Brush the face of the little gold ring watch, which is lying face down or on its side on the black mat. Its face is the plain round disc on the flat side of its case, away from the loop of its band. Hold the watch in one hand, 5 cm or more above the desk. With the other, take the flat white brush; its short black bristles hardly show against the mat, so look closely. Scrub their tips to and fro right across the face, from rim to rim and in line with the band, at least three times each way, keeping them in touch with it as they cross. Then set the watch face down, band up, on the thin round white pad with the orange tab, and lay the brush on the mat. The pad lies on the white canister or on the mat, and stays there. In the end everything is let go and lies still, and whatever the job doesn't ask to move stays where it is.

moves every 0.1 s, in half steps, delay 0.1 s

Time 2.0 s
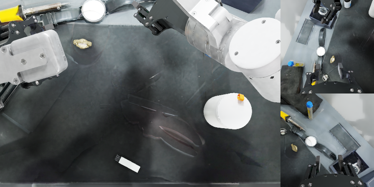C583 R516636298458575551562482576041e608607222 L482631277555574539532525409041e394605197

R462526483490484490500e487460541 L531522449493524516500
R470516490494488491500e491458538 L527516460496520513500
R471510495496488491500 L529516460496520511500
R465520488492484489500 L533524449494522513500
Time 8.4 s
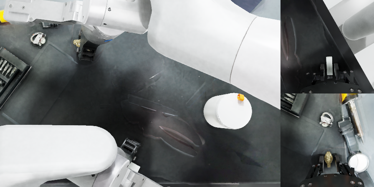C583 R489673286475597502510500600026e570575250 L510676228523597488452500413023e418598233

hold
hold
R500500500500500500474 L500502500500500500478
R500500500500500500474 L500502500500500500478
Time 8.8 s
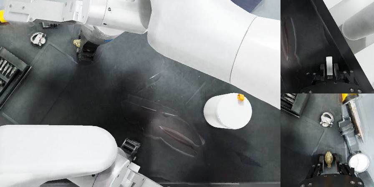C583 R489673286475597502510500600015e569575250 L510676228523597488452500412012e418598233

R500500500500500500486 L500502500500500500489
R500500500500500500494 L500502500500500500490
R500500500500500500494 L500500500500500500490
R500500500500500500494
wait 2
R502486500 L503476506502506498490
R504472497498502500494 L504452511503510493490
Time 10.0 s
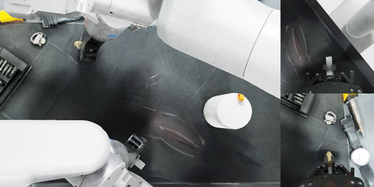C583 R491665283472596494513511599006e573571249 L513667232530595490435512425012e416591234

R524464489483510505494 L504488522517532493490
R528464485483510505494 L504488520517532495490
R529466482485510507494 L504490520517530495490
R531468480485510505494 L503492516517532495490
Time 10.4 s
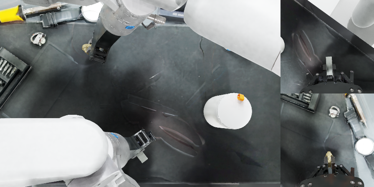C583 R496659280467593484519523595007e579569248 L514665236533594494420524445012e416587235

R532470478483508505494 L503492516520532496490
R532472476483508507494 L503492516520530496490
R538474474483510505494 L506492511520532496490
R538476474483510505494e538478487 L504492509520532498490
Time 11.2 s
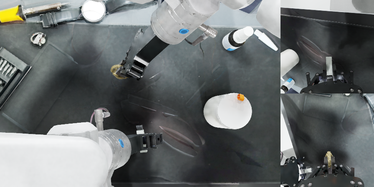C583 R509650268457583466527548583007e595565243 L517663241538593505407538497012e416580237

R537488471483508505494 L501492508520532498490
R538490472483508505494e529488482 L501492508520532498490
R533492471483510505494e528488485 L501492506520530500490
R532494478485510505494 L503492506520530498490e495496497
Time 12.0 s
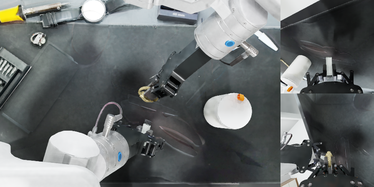C583 R520648258447571454530567568007e604564238 L518661244543589514416534542012e415576237

R514504487490506502494 L502494500510516500490
R512502488489506504494e504494497 L501494504512516500490
R512504486489506504494e502494498 L500494502512518498490
R509502494494504501494 L500496502508514499490
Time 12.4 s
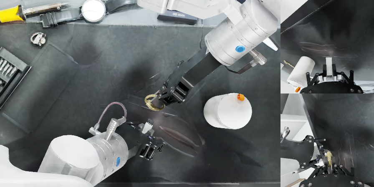C583 R523649255444566450531572562007e606565237 L518660245546588515422531555012e414575237

R507500495492504501494 L500496502510514500490
R509502492489506504494 L501494504514518499490
R509504492490504502494 L500496500510514500490
R506504497
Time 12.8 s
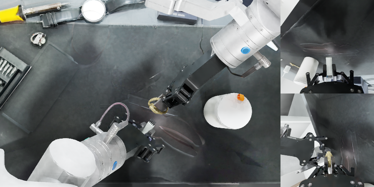C583 R524649254442562448531576557007e606565237 L518659245547586517429526565012e414574236

hold
hold
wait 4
L503496504
L506494509
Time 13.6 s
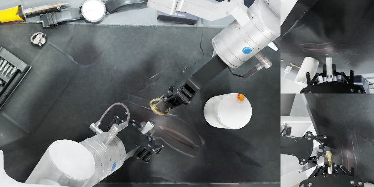C583 R524649254442562448531577556007e606566237 L518659245547587517429526565012e414573236

L506494509
L506492511
L509490513
L506492511
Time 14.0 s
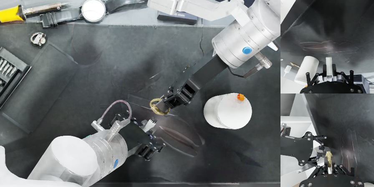C583 R524649254442562448531577556007e606566237 L519658247547587517429526565012e415572237

L506494509
L506492511
L506492509
L503494507
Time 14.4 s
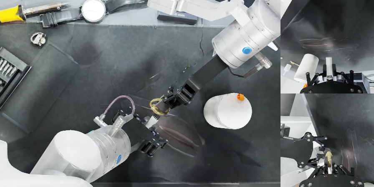C583 R524649254442562448531577556007e606566237 L520657248547586517429526565012e415572237

L503494507
L503494507
L505494507
L505494507
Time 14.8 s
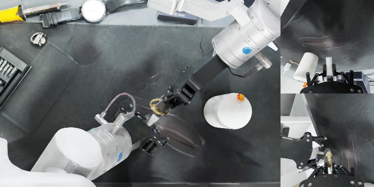C583 R524649254442562448531577556007e606566237 L520656249547587517429526565012e416571237

L503494507
L503494507
L506494509
L506492511
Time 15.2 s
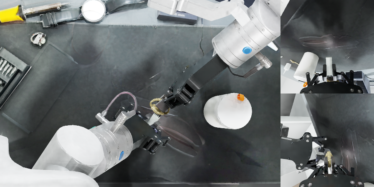C583 R524649254442562448532577556007e606566237 L521656249547587517429526565012e416571238

L500500500500500500490
hold
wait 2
L506500497
L509500494
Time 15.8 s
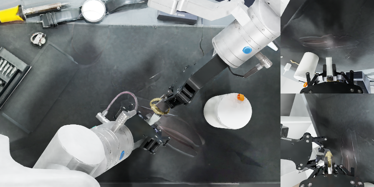C583 R524649254442562448532577556007e606566237 L521656249547587517429526565012e416571238

L507500495
L504500497
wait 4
L504498499
L508496500
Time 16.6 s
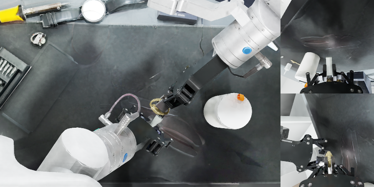C583 R524649254442562448531577556007e606566237 L522656248547587517429526565012e417571238

L495496507
L481498516
L474500521
L472500524
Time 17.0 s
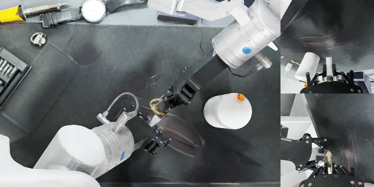C583 R524649254442562448531577556007e606566237 L520656249547587516430526566012e415571237

L479500518
L488500512
L506498501
L519498494
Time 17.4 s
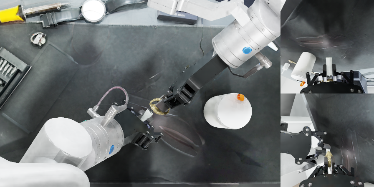C583 R524649254442562448531577556007e606566237 L517656250547587516429526565012e413571236

L528498488
L530496486
L521496492
L512496498
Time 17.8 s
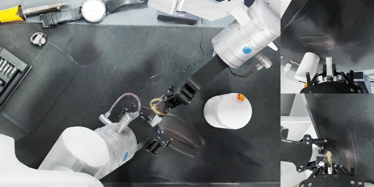C583 R524649254442562448532577556007e606566237 L522656248547587516429526565012e417571238

L492498510
L479498516
L470500524
L472500524
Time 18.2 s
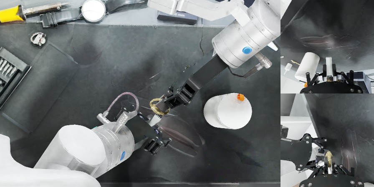C583 R524649254442562448531577556007e606566237 L520656249547587516430526566012e415571237

L479500518
L488500512
L506498501
L519498494
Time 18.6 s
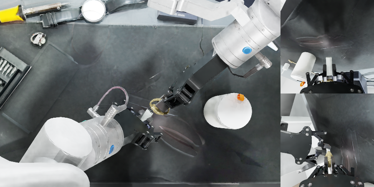C583 R524649254442562448531577556007e606566237 L517656250547587516429526565012e414571236

L528496488
L530496486
L521496492e514514508
L512496498e504512501
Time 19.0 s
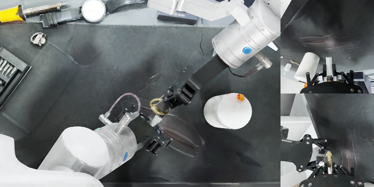C583 R524649254442562448532577556007e606566237 L522656248546587516429526565012e417571238

L493496507
L479498516
L472500524
L472500524
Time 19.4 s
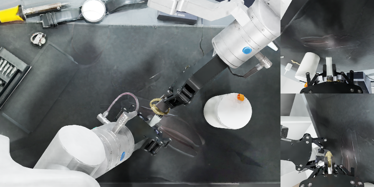C583 R524649254442562448531577556007e606566237 L520656249547587516430526566012e415572237

L479500518
L488500512
L507498503
L519498494
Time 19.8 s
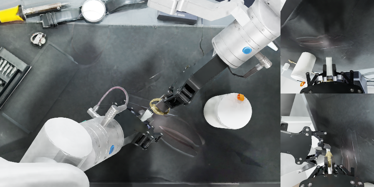C583 R524649254442562448531577556007e606566237 L518656250547587516429526565012e414572236

L528496488
L530496486
L521496492
L510496498
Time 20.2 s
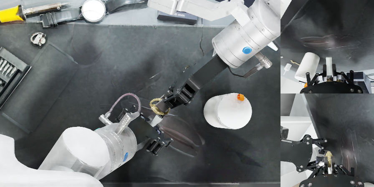C583 R524649254442562448531577556007e606566237 L522656248547587516429526565012e416573238

L492498510
L481498516
L472498522
L472500524
